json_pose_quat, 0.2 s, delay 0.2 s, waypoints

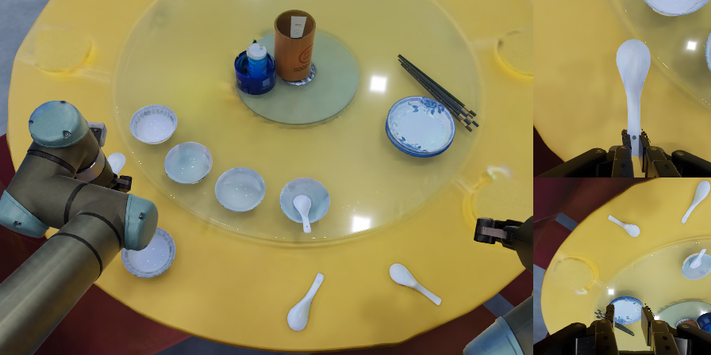R 380 -302 421, 50 2 -87, -3 100 0, 30. L 435 376 132, 10 9 -99, 19 -98 -7, 11. Camera 84 -37 1003, 47 10 -88, 21 -98 0
{"right": {"position": [0.380, -0.302, 0.421], "rotation": [0.256, -0.013, 0.966, 0.005], "gripper": 0.030}, "left": {"position": [0.435, 0.376, 0.132], "rotation": [0.039, -0.993, -0.095, -0.054], "gripper": 0.011}}

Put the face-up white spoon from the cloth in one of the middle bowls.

{"left": {"position": [0.492, 0.312, 0.165], "rotation": [0.034, -0.985, 0.158, 0.065], "gripper": 0.000}}
